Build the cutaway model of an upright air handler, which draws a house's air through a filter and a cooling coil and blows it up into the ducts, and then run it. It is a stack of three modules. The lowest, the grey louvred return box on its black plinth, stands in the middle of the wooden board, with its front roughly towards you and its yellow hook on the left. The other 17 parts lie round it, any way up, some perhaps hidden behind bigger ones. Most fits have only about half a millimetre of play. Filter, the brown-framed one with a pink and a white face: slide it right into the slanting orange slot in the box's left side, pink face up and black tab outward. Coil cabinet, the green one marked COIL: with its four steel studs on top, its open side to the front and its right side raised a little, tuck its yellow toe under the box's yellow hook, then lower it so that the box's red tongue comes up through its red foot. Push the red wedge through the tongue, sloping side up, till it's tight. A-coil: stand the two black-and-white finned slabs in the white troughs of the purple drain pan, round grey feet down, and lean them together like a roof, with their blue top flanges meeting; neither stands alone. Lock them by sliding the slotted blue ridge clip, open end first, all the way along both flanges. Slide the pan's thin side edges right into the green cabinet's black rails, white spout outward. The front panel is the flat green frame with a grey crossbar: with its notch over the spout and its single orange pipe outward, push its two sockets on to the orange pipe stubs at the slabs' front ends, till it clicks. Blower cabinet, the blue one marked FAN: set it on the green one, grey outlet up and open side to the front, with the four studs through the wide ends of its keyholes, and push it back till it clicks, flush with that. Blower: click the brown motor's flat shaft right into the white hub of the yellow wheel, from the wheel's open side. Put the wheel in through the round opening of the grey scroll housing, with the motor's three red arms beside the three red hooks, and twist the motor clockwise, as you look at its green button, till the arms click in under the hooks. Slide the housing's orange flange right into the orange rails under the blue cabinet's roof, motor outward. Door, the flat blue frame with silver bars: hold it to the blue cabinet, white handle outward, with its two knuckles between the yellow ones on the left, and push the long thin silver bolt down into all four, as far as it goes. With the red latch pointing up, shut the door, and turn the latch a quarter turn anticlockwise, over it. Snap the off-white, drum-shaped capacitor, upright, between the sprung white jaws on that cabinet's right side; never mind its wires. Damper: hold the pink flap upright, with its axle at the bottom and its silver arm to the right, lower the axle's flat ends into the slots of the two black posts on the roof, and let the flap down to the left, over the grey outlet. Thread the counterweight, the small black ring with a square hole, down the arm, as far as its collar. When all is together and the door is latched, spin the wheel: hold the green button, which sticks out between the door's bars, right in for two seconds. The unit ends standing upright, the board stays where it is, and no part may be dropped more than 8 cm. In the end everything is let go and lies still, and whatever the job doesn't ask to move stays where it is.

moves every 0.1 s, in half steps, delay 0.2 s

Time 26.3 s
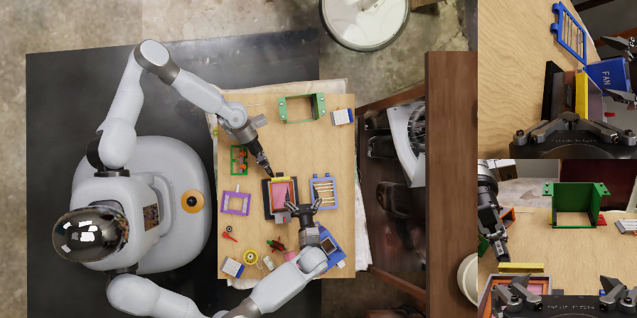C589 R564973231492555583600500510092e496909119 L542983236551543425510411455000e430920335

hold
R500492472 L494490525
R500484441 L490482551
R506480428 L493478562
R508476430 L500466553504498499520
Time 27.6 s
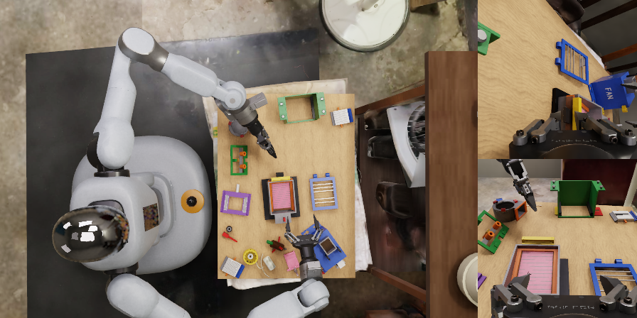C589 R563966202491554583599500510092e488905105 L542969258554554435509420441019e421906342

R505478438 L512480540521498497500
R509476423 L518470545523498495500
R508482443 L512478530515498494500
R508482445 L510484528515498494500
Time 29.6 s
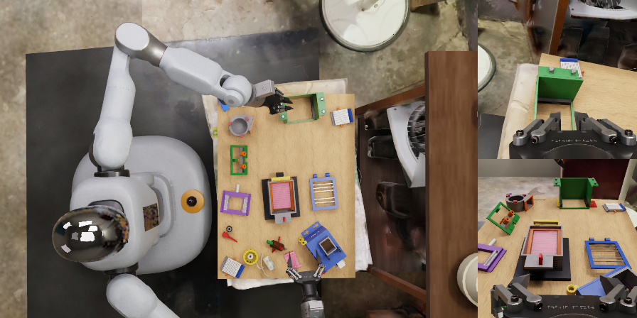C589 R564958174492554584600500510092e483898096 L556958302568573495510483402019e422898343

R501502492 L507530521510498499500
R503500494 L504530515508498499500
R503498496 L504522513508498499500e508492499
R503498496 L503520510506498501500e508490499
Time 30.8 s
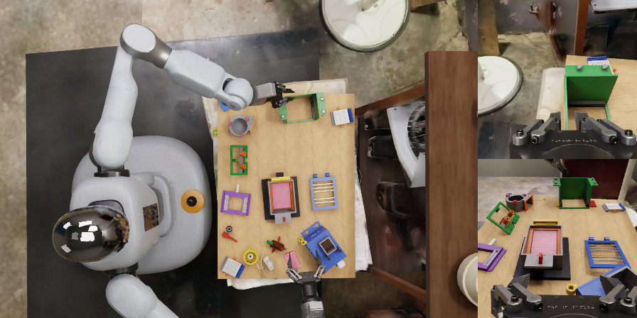C589 R564958173492554583600500510092e484894096 L559967312570571509513499401019e425898343

L500504498
L500504498
L500504498
L500504498
L500504498
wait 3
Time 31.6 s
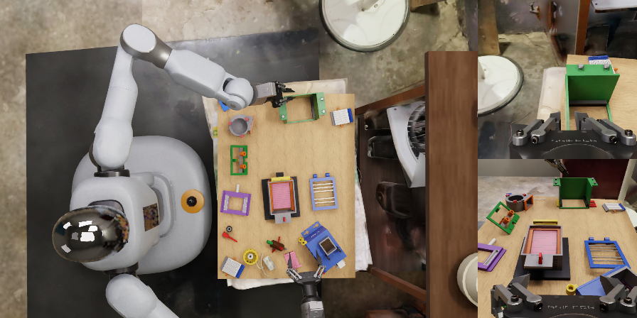C589 R564958173492555583600500510092e484894096 L559968313570571509513499401020e425899343

hold
L512512500
L522522501
L522526503
L519520507
L512512504
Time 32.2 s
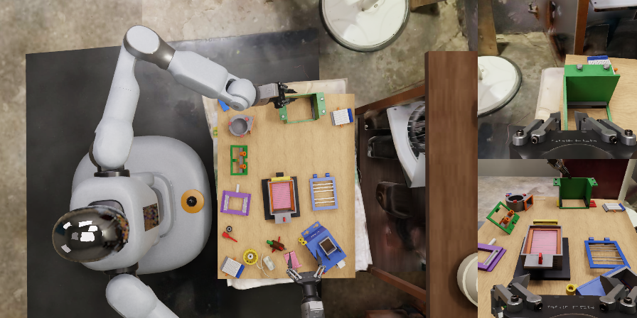C589 R564958173492555583600500510092e484894096 L562971312570571508513499401020e428900342

L510510503
L510510501
L510510503
L508510503
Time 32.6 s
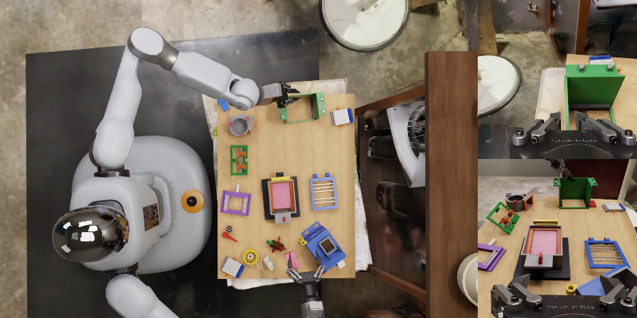C589 R564958173492555583600500510092e484894096 L565973313570571509513499401020e430902341

L508508503
L508508501e510492497
L506506501e510490499
L504502503502500500480
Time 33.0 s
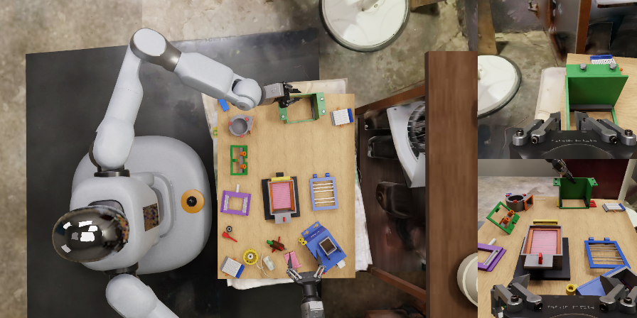C589 R564958173492555583600500510092e484894096 L567975313570571509513499401020e432902340

L502500500502500498480
L502498500500500498489
hold
hold
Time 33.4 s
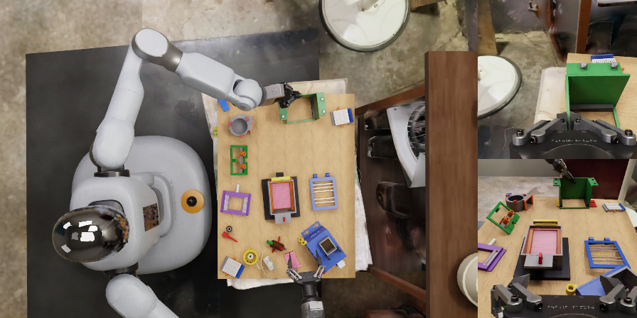C589 R564958173492555583600500510092e484894096 L567976313571570509513500401004e433901340

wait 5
L500468500
L500436498
L505416464501518496497
L504420430499534494497
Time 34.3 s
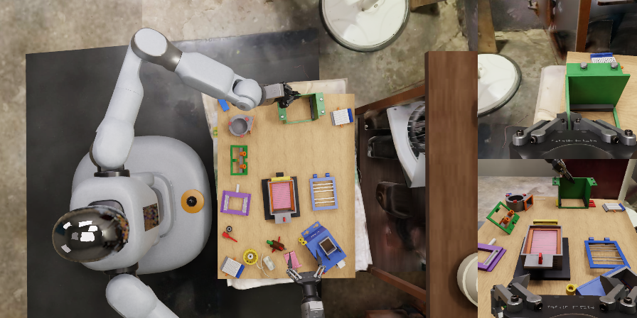C589 R564958173492555583600500510092e484894096 L566974313570571509513500401004e432900341

L499442423497536495497
L500454431499532496497
L499468451499524496497
L500472447499524496497
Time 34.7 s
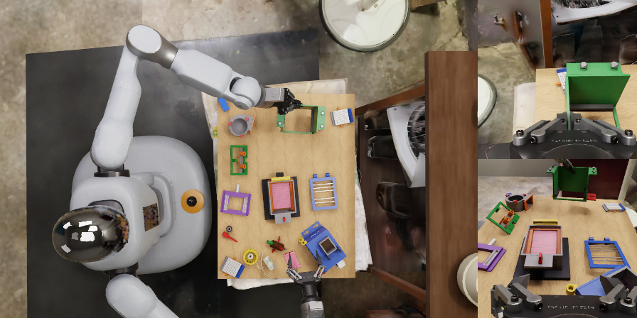C589 R564958173492555583600500510092e484894096 L566961300571570492491498400004e430897342

L499474439499528496497
L498476447498524498497
L498480445498526498497e514482498
L499480435499530496497e519480497
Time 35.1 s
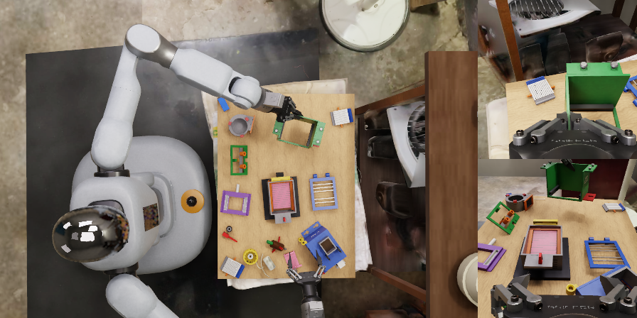C589 R564958173492555583600500510092e484894096 L565956289570568478472497404004e430895342

L501484450500524498497
L502484448500524498497
L499482437499530496497
L500486447499524496497
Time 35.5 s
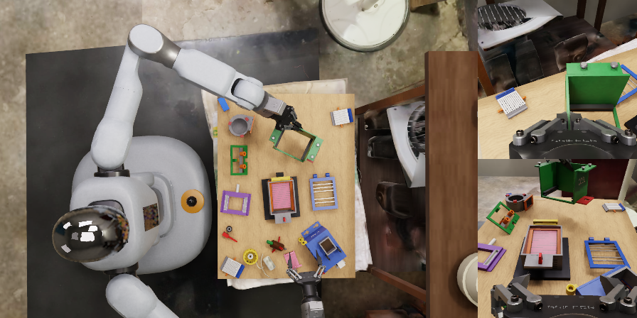C589 R564958173492555583600500510092e484894096 L564953277566566464454497411004e433893342

L501488450498522498497
L501484437498530498497
L504484448499524496497e532484490
L503486452499522496497e532482489
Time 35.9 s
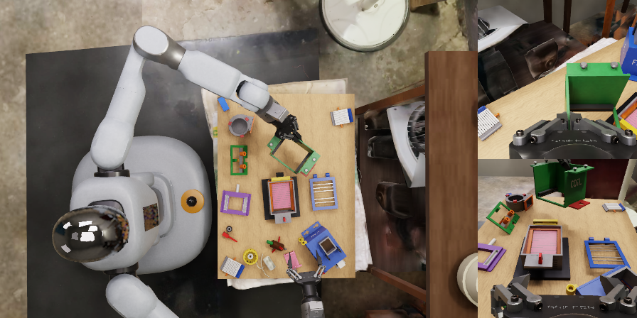C589 R564958173492555583600500510092e484894096 L563951265558565451438496422004e437892340

L499486439498530498497
L502486446498524498497
L505486452499522496497
L499488439499530496497
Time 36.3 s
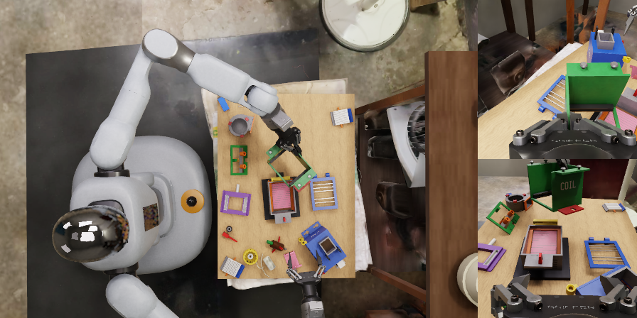C589 R564958173492555583600500510092e484894096 L562948253548563439423497436004e444890337

L502490448498524498497
L503492450498522498497
L501494439499528496497
L502494448499524496497
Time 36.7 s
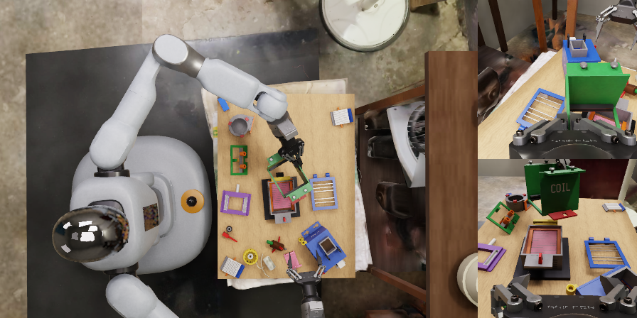C589 R564958173492555583600500510092e484894096 L561947242537561430413497451004e452890334

L503498450498524498497
L502500442498528498497
L502500448500522498497
L504506458501520496497
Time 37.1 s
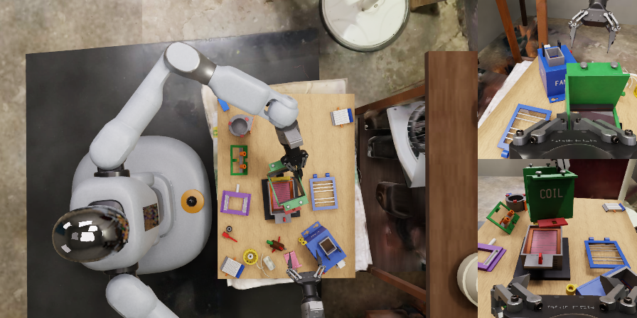C589 R564958173492555583600500510092e484894096 L560947231524559423405498469004e461890328

L502512458499520496497
L501514454498520498497e538522461
L501514468500516500497e529522468
L507512481498506500497
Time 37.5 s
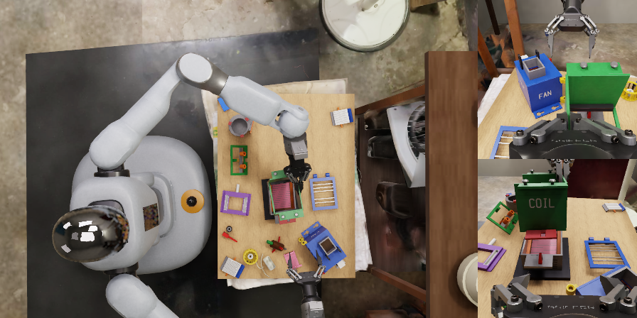C589 R564958173492555583600500510092e484894096 L560948221512559420401501485004e469891321

L507514493
L505516497
L503512494
L503512494
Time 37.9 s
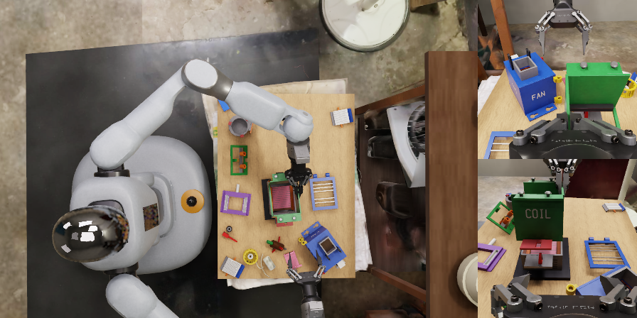C589 R564958173492555583600500510092e484894096 L560952218508558419400500490004e472894317

L503512496
L503512496
L501512496
L501510496
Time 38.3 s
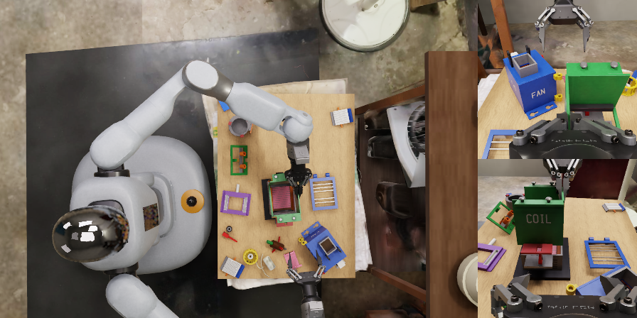C589 R564958173492555583600500510092e484894096 L560954217508558419400500490004e473895317

L501504496
hold
L503498496
L503498496
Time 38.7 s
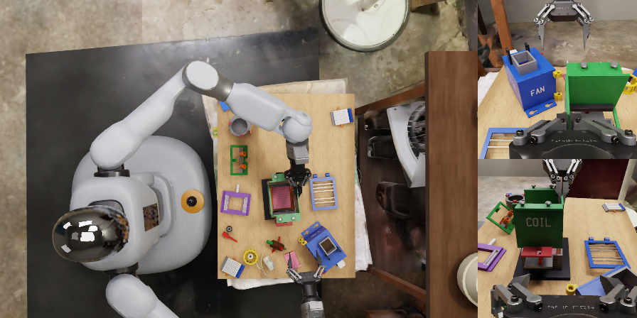C589 R564958173492555583600500510092e484894096 L560956217508558419400500490004e473896317

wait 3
L502502500
L502506502
L499510504
L497512504
L497510510
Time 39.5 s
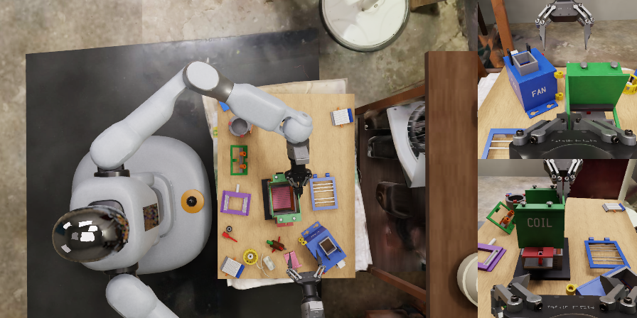C589 R564958173492555583600500510092e484894096 L560956217509558419401501490004e473896316

L498506516
L499508510506502501497
L500510500514500502497
L499510492516500502497
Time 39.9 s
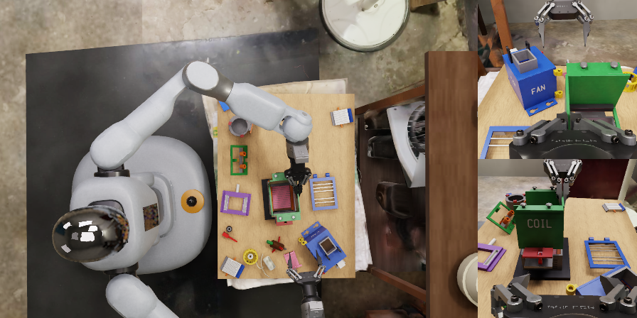C589 R564958173492555583600500510092e484894096 L560957218508559419400501490004e473896316

L499510492512500502497
L499508494508500501497
L499508494510502501497
L499510492512502502497
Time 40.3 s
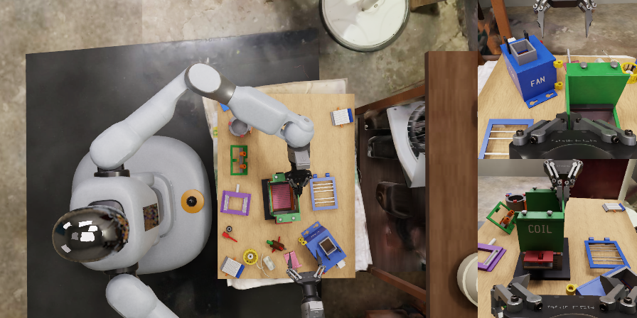C589 R564958173492555583600500510092e484894096 L560959218508566425400500490004e475894315

L499508494510500501497
L499504496
hold
hold
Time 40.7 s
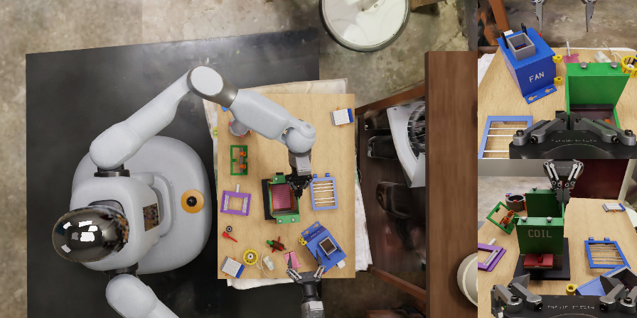C589 R564958173492555583600500510092e484894096 L560961216507570429400500491004e477892313

hold
L500502500500500500514
L500502500500500500513
L498502500500500500510
hold
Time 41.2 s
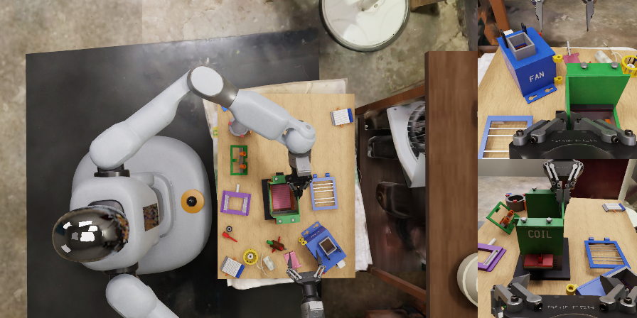C589 R564958173492555583600500510092e484894096 L560961216507571430400500491009e477892313

hold
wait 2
L498472512
L495442521
L475448504502488500500
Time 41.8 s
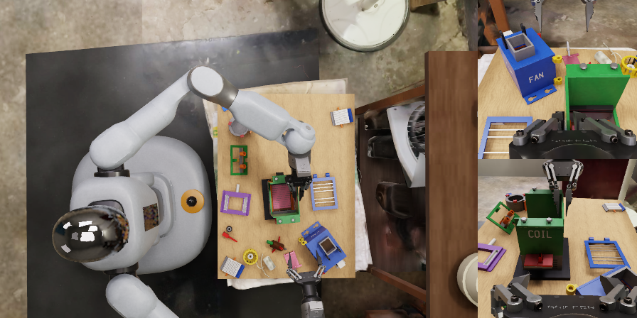C589 R564958173492555583600500510092e484894096 L560960216507571430400500491015e476891313

L448472480506480501500
L428488465506484503500
L431494462504484503500
L432504466504482503500
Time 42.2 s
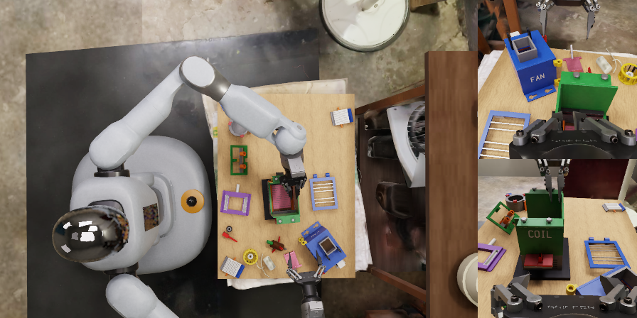C589 R564958173492555583600500510092e484894096 L554953216514573433402499480015e471888319

L427512463503482505500
L427514463505482505500
L429518463505482505500e495456505
L432524470508482503500
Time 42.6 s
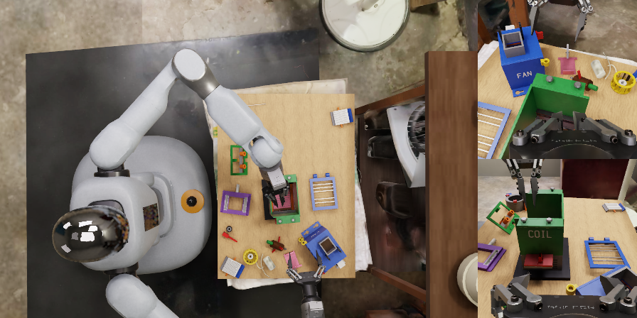C589 R564958173492555583600500510092e484894096 L542954210522575438407498464015e466890324

L433528472508482503500
L428530469505482505500
L430528468505484505500
L428528465505484505500e526490477
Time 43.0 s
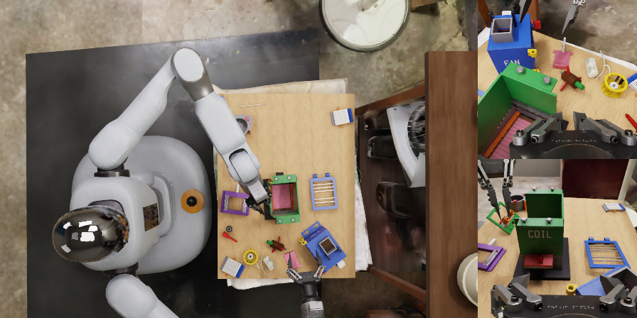C589 R564958173492555583600500510092e484894096 L531958204530578445414497449015e466885324

L433524462506482503500e535480467
L434526468508484503500
L432530468506484503500
L434532466503482505500
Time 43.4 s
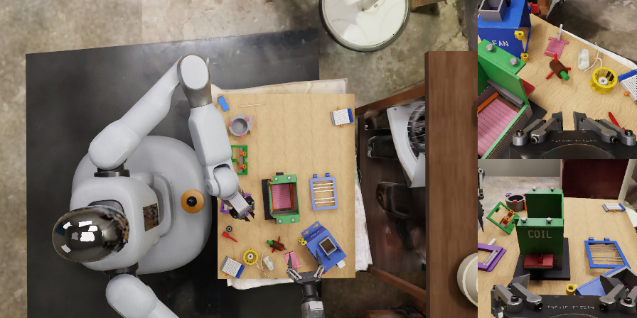C589 R564958173492555583600500510092e484894096 L518964198535581453423497437015e471885319

L432536466505484507500e547506440
L438536469505484505500e548514434
L442538471506484503500
L441538473503486505500
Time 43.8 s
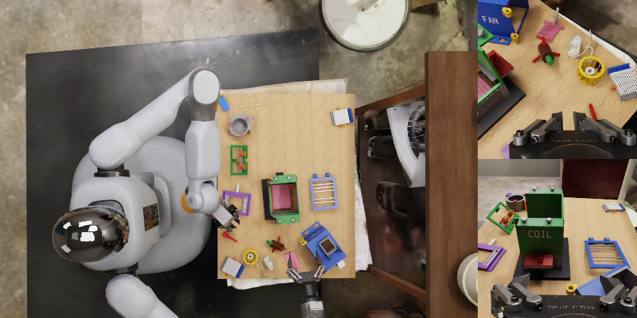C589 R564958173492555583600500510092e484894096 L507970192539584462433498426015e480888309

L458526480502492502500
L470524485502492502500
L475524488502492502500
L475524488502494502500
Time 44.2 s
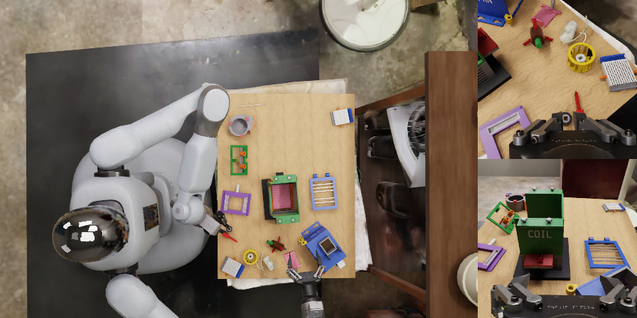C589 R564958173492555583600500510092e484894096 L498976188542585468441499420015e486893298

L481520491502494502500
L485516492
L489514494502496502500e512494475
L491512495e512490473
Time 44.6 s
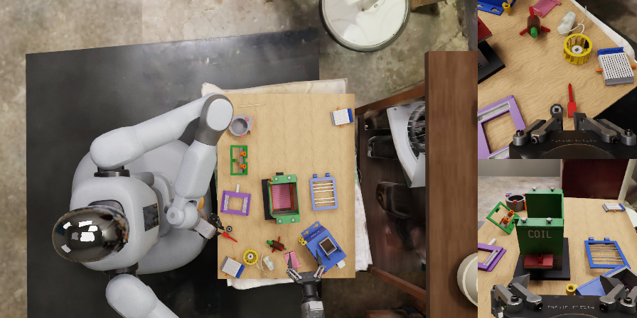C589 R564958173492555583600500510092e484894096 L494979186542586471444499417015e488897292

L495508495502498498500
L494508497
L493510495500496500500
L494510497
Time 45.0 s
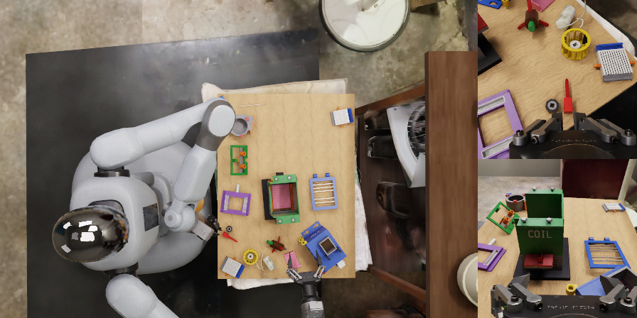C589 R564958173492555583600500510092e484894096 L492981185543586472446500416015e490897288

L496506497e506488487
Le505484491
hold
hold
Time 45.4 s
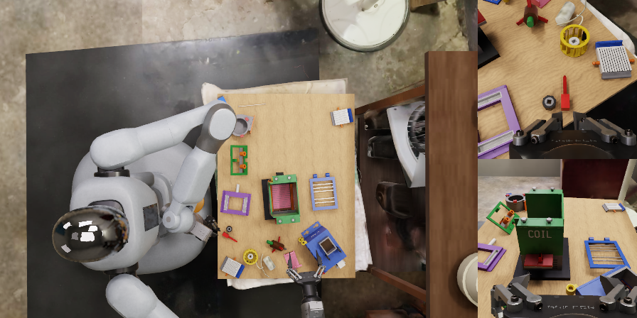C589 R564958173492555583600500510092e484894096 L490983184543586473448499415015e491897286

hold
L509516495
L515528492
L515532494
L511528496
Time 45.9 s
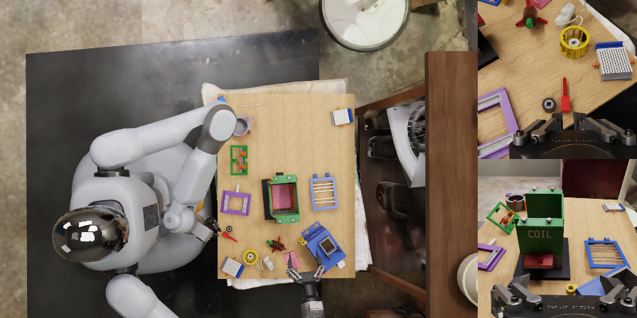C589 R564958173492555583600500510092e484894096 L492984184543586473448499415015e491897285

L507518497
L505514497
L505512495
L505514497
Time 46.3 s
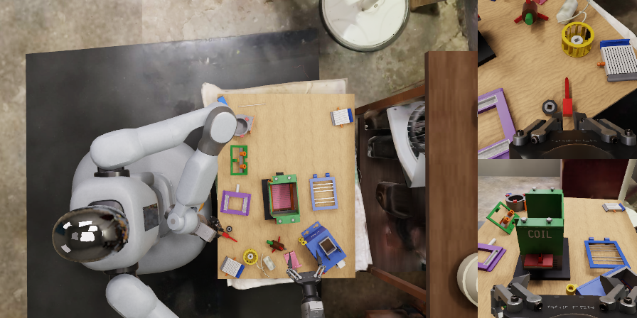C589 R564958173492555583600500510092e484894096 L494989183543586473448499415015e491899284

L505512497
L503512496
L503512496e496522501
L502510498e493522503
